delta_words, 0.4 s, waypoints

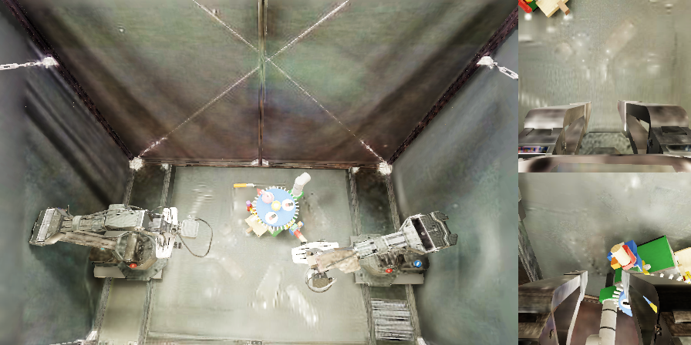R 194 1046 233, 7 91 40, -99 12 -10, 33. L -251 974 232, 29 96 -1, -2 -1 -100, 27. Camera 1250, 1 90 44, 100 -1 0

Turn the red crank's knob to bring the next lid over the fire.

R right 22 up 24 near 6 tipnear 8 cw 28 tipleft 15 open 1 L right 0 close 1
